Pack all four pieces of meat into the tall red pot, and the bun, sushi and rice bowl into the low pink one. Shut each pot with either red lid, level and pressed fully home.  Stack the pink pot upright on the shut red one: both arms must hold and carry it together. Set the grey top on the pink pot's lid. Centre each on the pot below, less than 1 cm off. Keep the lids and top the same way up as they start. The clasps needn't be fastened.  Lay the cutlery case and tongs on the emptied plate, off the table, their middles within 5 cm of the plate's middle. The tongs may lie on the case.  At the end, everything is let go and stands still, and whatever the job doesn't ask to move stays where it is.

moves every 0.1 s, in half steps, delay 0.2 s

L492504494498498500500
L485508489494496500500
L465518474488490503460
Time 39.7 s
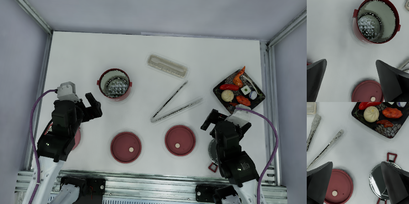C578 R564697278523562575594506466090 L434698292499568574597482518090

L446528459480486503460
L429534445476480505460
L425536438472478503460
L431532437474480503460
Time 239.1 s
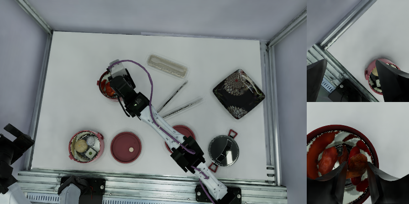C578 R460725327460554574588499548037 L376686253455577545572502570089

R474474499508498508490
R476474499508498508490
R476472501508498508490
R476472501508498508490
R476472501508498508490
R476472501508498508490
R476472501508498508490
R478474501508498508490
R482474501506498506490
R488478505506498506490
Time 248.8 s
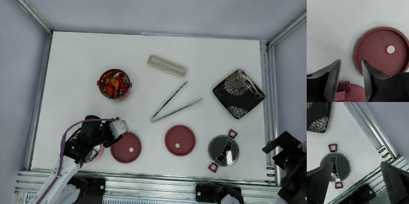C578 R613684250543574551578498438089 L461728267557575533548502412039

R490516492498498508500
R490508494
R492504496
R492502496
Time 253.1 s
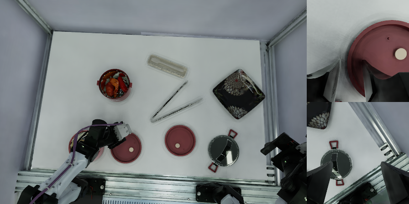C578 R612686249540576551579500438089 L463745265559574532546501411039

L496500504500498502473
L496500504498498502492
L496500504498498502492
L496500504498498502492
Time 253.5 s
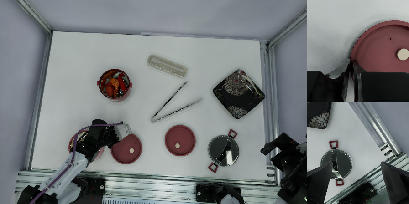C578 R612686249540576551579500438089 L463745265559574532546501411008

L496500504
L496500504
L496500504
L496500504
L496500502
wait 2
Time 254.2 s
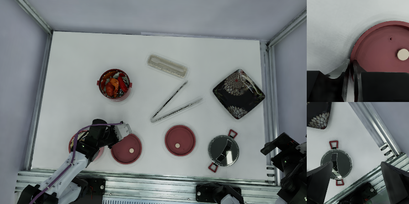C578 R612686249540576551579500438089 L463745265559574531546501411008

hold
L498494502
L498488502
L498472502
L498456504
L499430514504496500492
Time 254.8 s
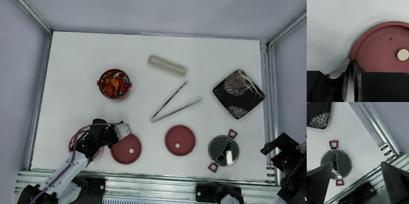C578 R612686249540576551579500438089 L463745265558575530546500411008

L499408526508496498492
L496392542508494496492
L489390553506490498492
L479388565502488498492
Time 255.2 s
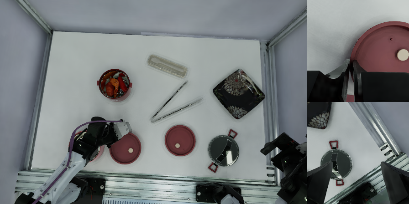C578 R612686249540576551579500438089 L463737267558576531547500412008

L478388573500486498492
L474396581498486500492
L474406581496486498492
L476430577496488498492
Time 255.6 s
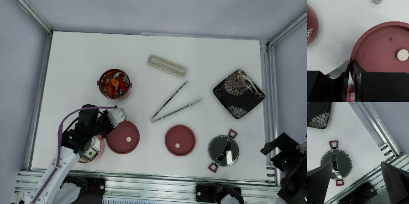C578 R612686249540576551579500438089 L460719279555574538553503415008

L476446573496488498492
L481462563498490498492
L483474569498488496492
L482482577502486496492
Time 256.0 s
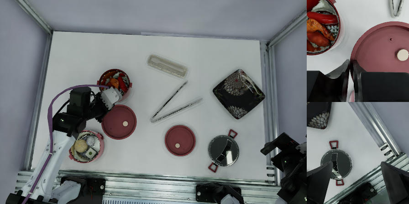C578 R612686249540576551579500438089 L456709293552576540560502420008

L480484585504486496492
L478492589504484496492
L478492589506484496492
L480494583506482496492
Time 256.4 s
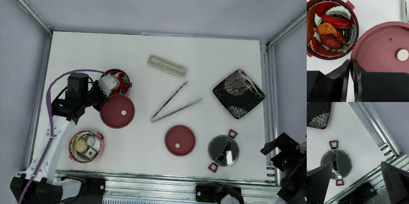C578 R612686249540576551579500438089 L453709304549577541564500423008

L483490565506484496492
L487488559508486496492
L489482555510488496492
L489482555510488496492
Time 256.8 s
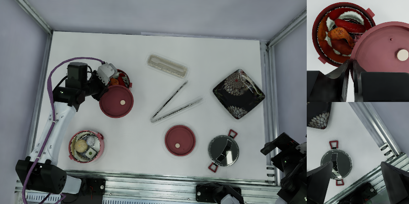C578 R612686249540576551579500438089 L451711314547578542568499427008

L488482551510488498492
L490482545510490498492
L492480540510490498492
L492480538510490496492
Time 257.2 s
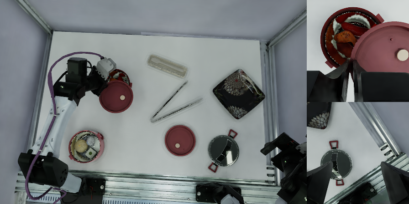C578 R612686249540576551579500438089 L450712319545578544570499429008

L490480539510490496492
L490482539510490496492
L492480534510492496492
L493478530510492496492
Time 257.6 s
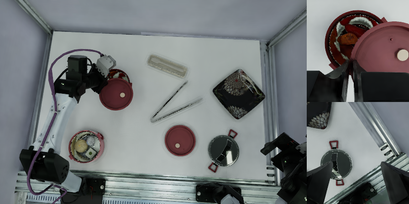C578 R612686249540576551579500438089 L449713321544578544571499430008

L495476526512494495492
L495476524512494495492
L495476522512494495492
L495476522510494496492
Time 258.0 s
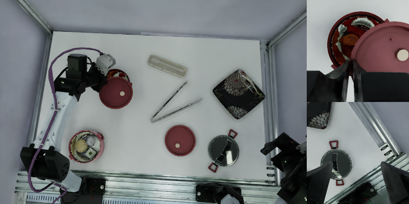C578 R612686249540576551579500438089 L449713322544578545572499431008

L495476522510494496492
L495476520510494496492
L495476520510494496492
L497476520510494496492
L495476520510494496492
L495476520510494496492
L497476520510494498492
L497476520510494498492
L497476520510494496492
L497476520510494496492
L497476520510496496492
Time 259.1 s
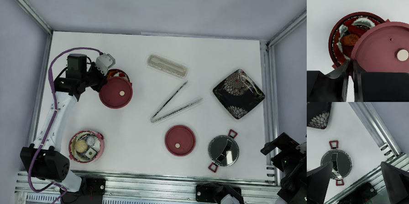C578 R612686249540576551579500438089 L449713323544578545572499431008

L497476520510496496492
L497476520510496496492
L497476520510496496492
L497476520510496496492
L499478518510496496492
L501482514508496496492
L502488508506498498492
L504490504
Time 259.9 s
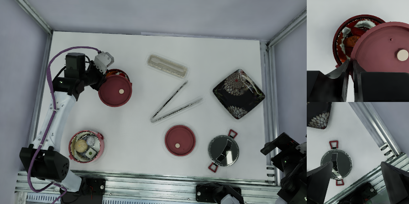C578 R612686249540576551579500438089 L448712325543576548573500432008

L504492504
L504492502
L502492502
L502492500
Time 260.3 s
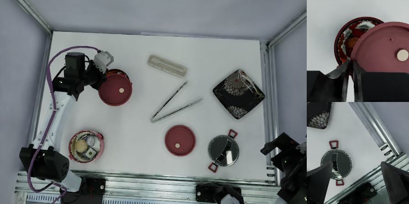C578 R612686249540576551579500438089 L448711325544576549574501433008

L502492500
L500496506
L497498514
L489508531502500498492
L482516541
L486520535
L489522527498504496492
L497514522500506496492
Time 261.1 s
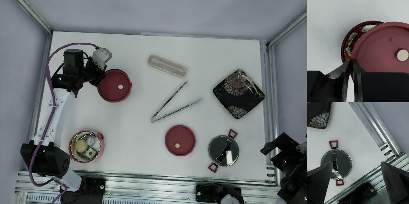C578 R612686249540576551579500438089 L445712330543575550575501434008

L499508522502508496492
L499510516500506498492
L500514508500506498492
L502516504500506498492
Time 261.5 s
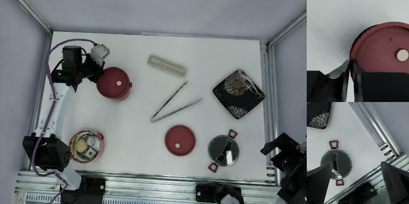C578 R612686249540576551579500438089 L443715334543575550576500435008

L504518500500508498492
L504516502500508498492
L506518500500506498492
L506518500500506498492
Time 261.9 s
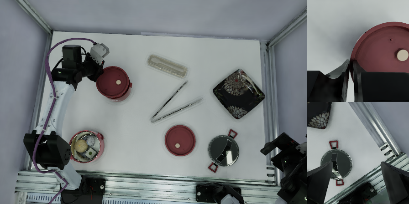C578 R612686249540576551579500438089 L443717335543575550576500435008

L506512498502506498492
L506510498502506498492
L506512494500506498492
L506514492498506498492
